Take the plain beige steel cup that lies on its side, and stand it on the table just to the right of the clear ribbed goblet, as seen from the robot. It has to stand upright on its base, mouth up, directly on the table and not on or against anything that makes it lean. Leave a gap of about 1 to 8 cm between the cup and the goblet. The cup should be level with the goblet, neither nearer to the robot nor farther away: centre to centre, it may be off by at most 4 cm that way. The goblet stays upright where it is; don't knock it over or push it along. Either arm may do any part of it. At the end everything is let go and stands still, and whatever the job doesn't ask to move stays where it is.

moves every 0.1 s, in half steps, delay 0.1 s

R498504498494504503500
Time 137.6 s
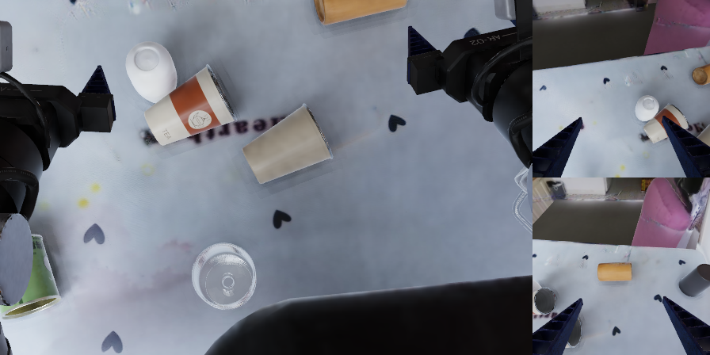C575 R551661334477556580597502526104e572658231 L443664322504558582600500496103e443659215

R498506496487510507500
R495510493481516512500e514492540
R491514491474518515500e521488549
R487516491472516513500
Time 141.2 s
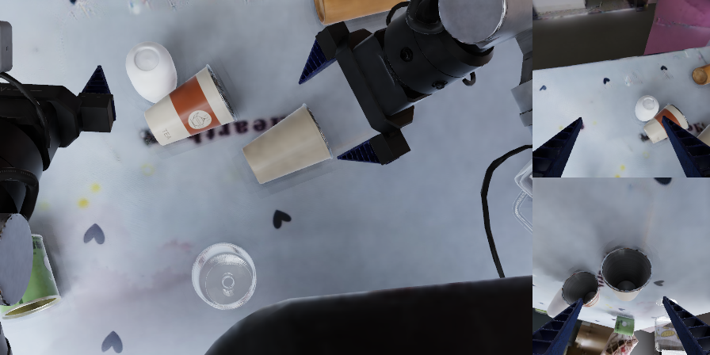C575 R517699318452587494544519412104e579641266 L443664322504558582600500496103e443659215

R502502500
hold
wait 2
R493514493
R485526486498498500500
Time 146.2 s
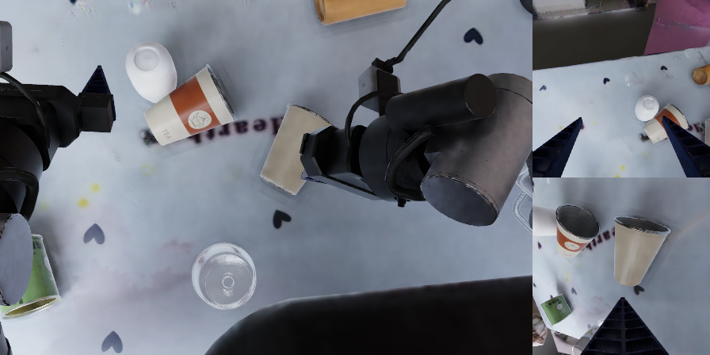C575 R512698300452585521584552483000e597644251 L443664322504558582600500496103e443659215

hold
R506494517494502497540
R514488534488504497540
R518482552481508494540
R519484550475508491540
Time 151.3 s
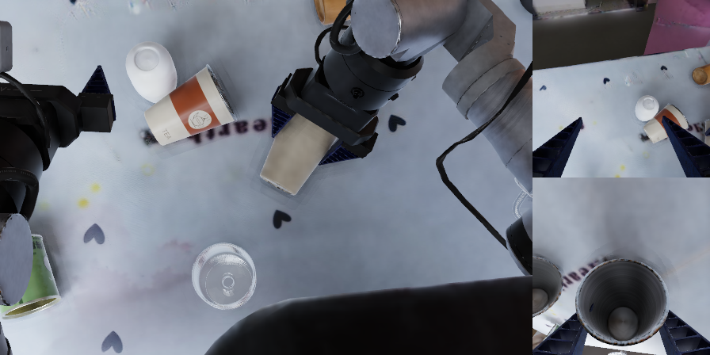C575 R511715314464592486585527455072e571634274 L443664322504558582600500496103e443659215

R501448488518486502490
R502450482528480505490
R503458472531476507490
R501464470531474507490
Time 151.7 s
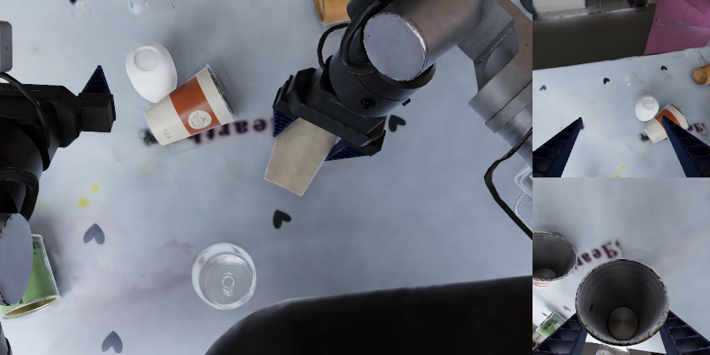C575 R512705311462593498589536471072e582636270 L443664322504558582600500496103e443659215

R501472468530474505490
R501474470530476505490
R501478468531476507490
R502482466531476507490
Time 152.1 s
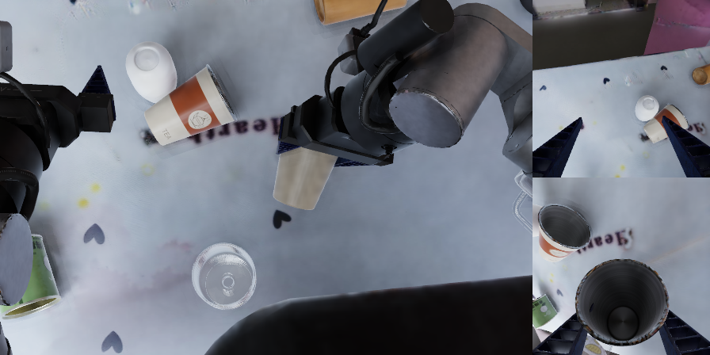C575 R512700306458590511590543496072e593638263 L443664322504558582600500496103e443659215

R504486464530476505490
R504486466530476505490
R502488466530476505490e538508446
R502490464527476507490e536508444
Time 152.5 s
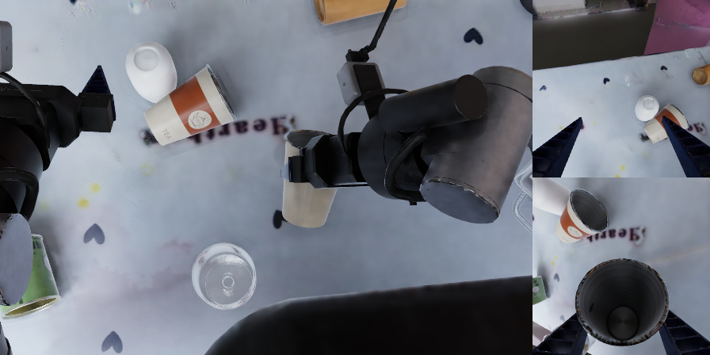C575 R513698300452585523587544521072e602638253 L443664322504558582600500496103e443659215

R502490464527478507490
R505492468530478505490
R502496462529476507490
R504498462529478507490
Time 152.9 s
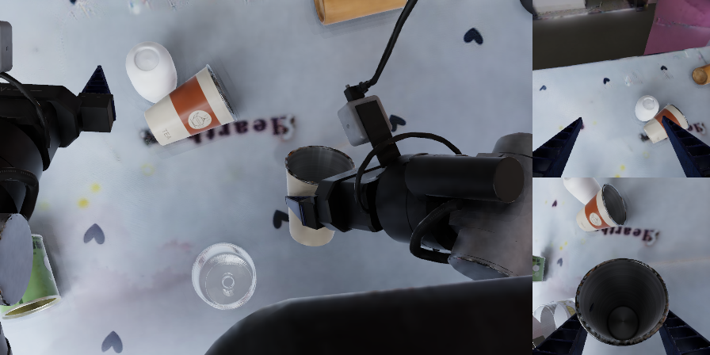C575 R514696294443576532580541545072e610638242 L443664322504558582600500496103e443659215

R504500462528478505490
R504500464528478505490
R504500466530478505490
R504504462528476505490
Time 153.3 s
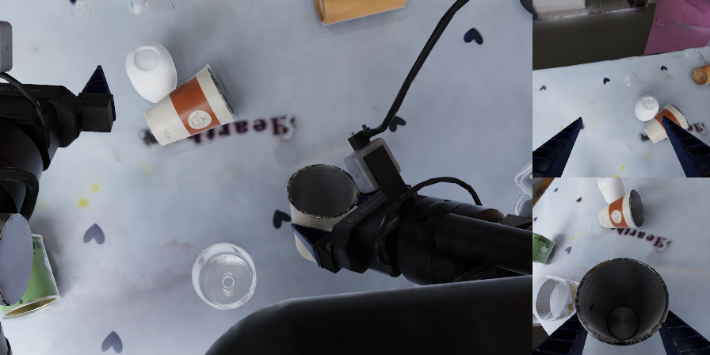C575 R515696288435566538569531565072e616634232 L443664322504558582600500496103e443659215

R504506462527476507490
R508510467528478505490
R508516467528478505490
R505514468528478505490
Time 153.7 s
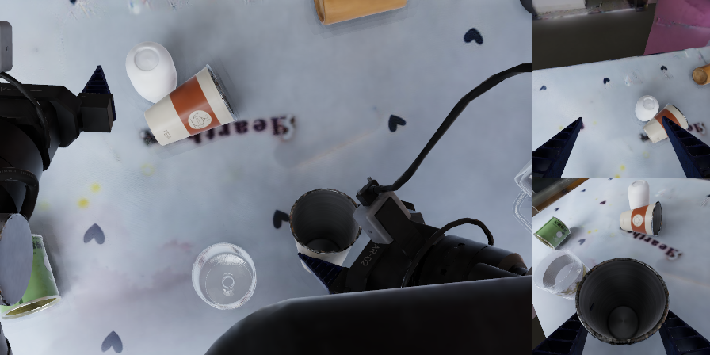C575 R515696281425554539555518581072e621630226 L443664322504558582600500496103e443659215

R507520471526480503490
R507520477522484504490
R506518481516486504490
R505516488510490501490
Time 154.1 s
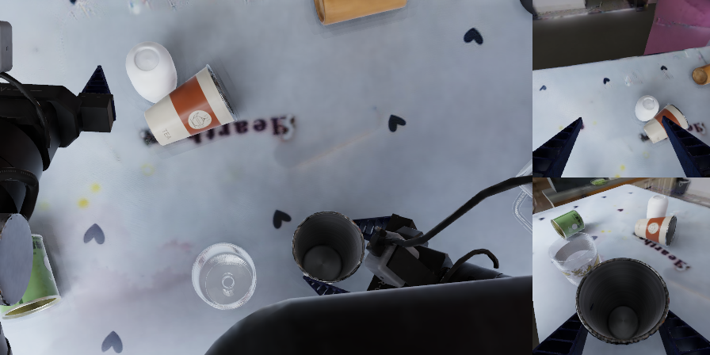C575 R516700276419545537544505590072e622628224 L443664322504558582600500496103e443659215

R503512494506494501490
R500512496506496501490
R498512496506496501490
R498512496
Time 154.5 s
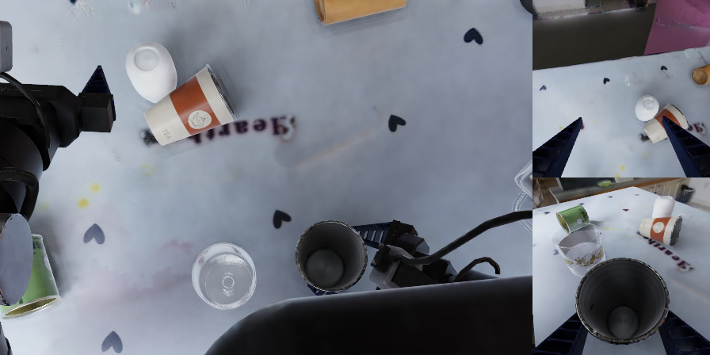C575 R517702275417543536541502591072e622628224 L443664322504558582600500496103e443659215

R500508496504498500490
R498504498
hold
hold
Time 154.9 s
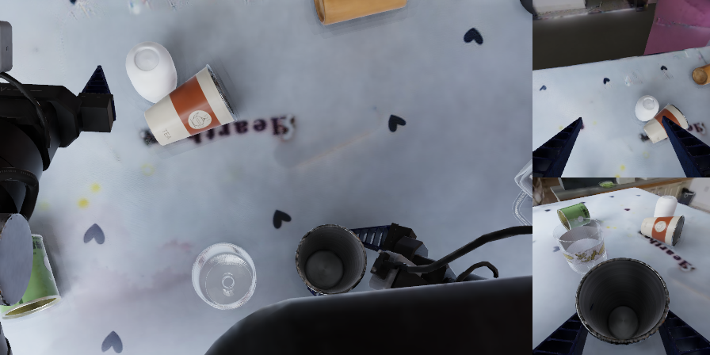C575 R517704275417543536540500592072e621629224 L443664322504558582600500496103e443659215

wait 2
R498504500
R500508500
R500512500
R500508500
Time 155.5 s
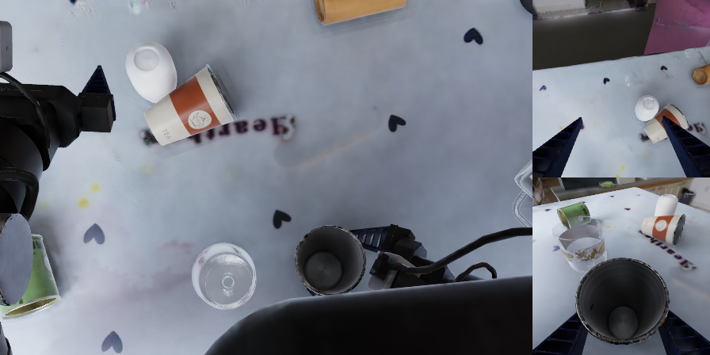C575 R517705275417542536540500592072e621630224 L443664322504558582600500496103e443659215

R500508500
R500510502
R500512500
R500508500
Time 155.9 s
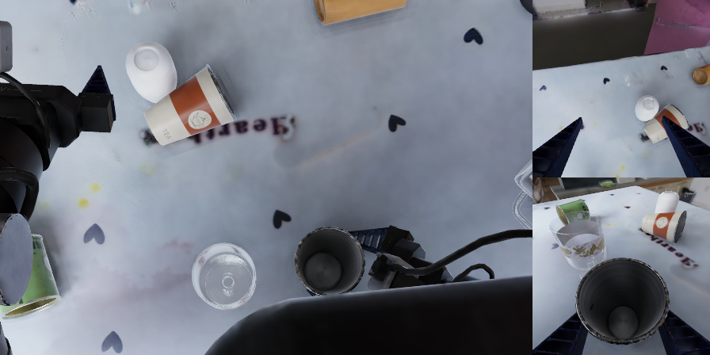C575 R517707275417542536540500592072e620631224 L443664322504558582600500496103e443659215

R500508500
R500510502
R500514502
R500500500
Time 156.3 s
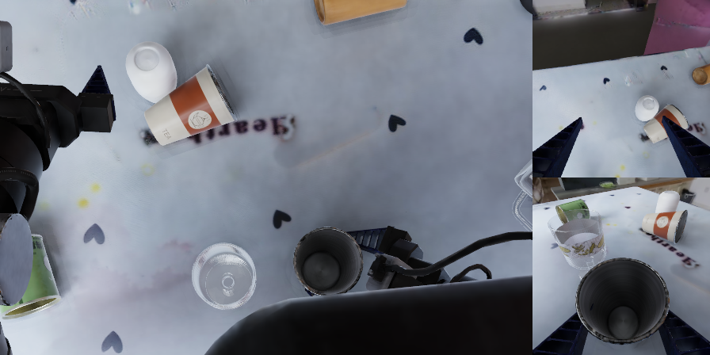C575 R516708275416541536540500592072e620632224 L443664322504558582600500496103e443659215

R500500500500500500490
hold
hold
hold
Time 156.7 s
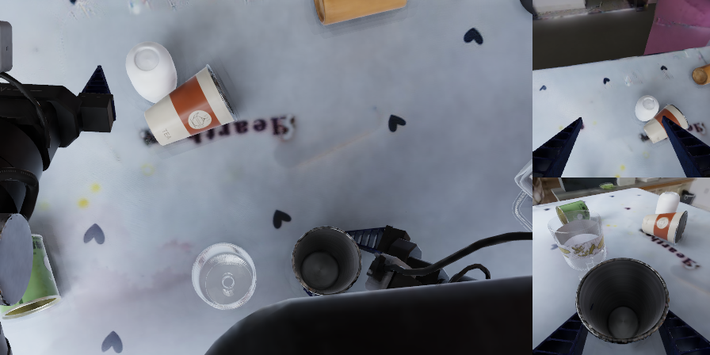C575 R516708275416541536540500592072e619632224 L443664322504558582600500496103e443659215

hold
R500502500500500500533
R500502500500500500533
R500500500500500500527
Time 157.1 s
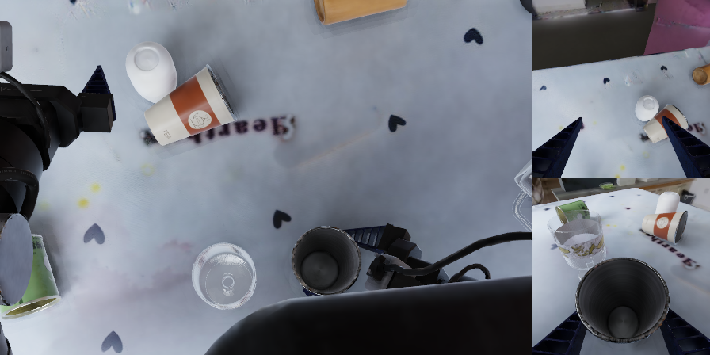C575 R516708275416541536540500592095e619632224 L443664322504558582600500496103e443659215

R500498500500500500508
hold
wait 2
R513488495
R525474489
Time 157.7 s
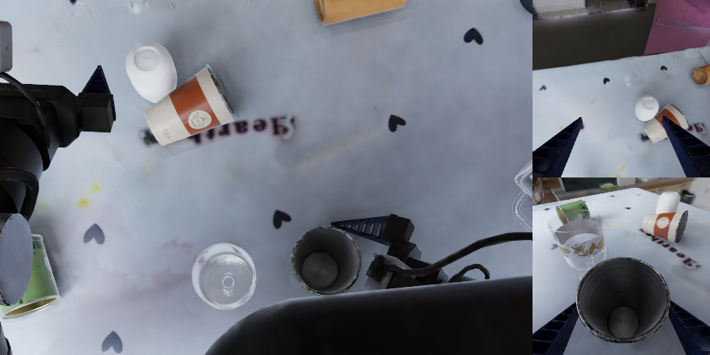C575 R517707275416541536540500592103e621630224 L443664322504558582600500496103e443659215

R538454484
R542438480
R538428482
R532424483
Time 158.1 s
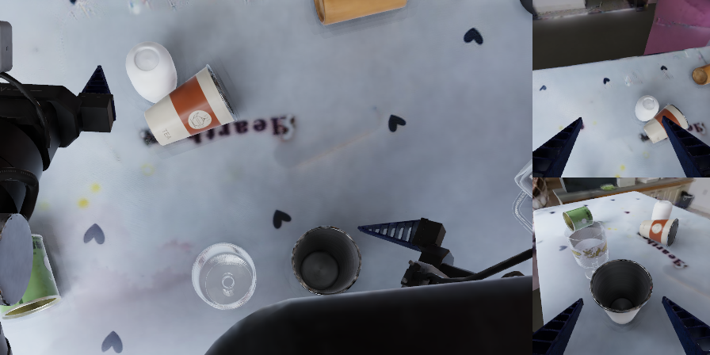C575 R525696271416541536540500592103e627620221 L443664322504558582600500496103e443659215

R523434488
R515446492
R506470497
R500490498
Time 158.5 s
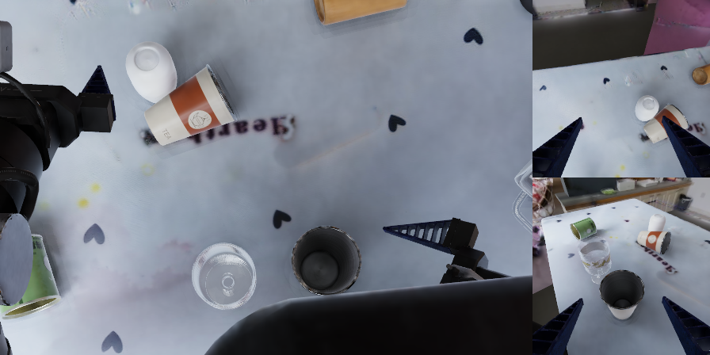C575 R528685270416541536540500592103e631610218 L443664322504558582600500496103e443659215

hold
hold
hold
hold
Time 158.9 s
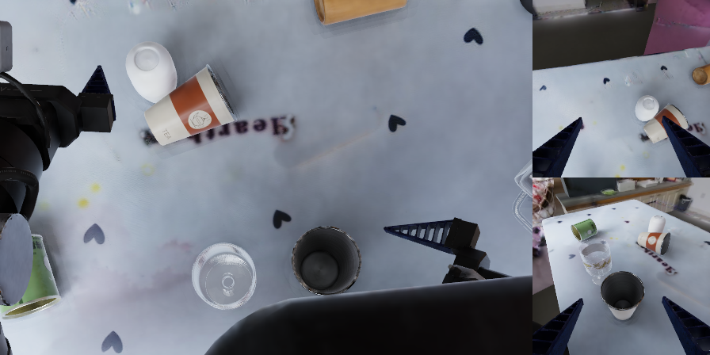C575 R528685270416541536540500592103e631609218 L443664322504558582600500496103e443659215

hold
hold
hold
hold
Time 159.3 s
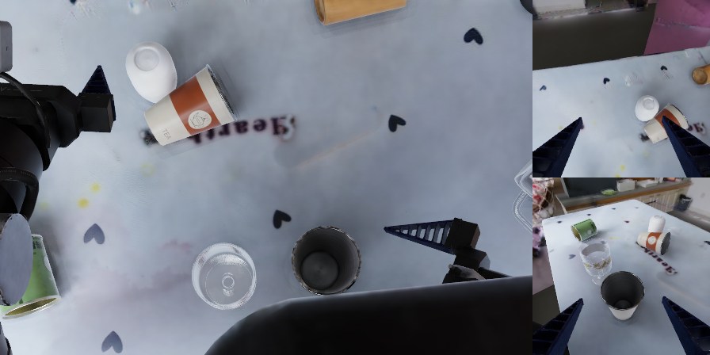C575 R528685270416541536540500592103e631609218 L443664322504558582600500496103e443659215

hold
hold
hold
hold
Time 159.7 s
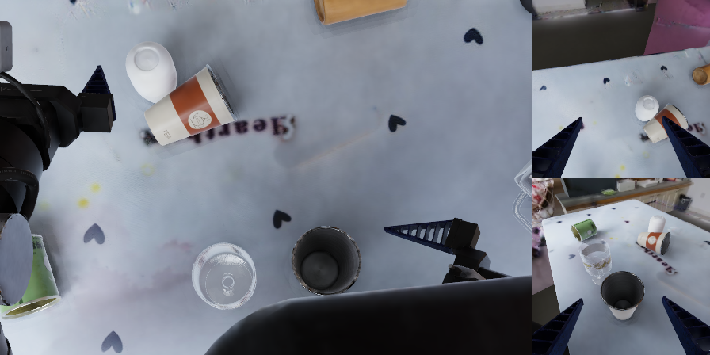C575 R528685270416541536540500592103e631609218 L443664322504558582600500496103e443659215

done
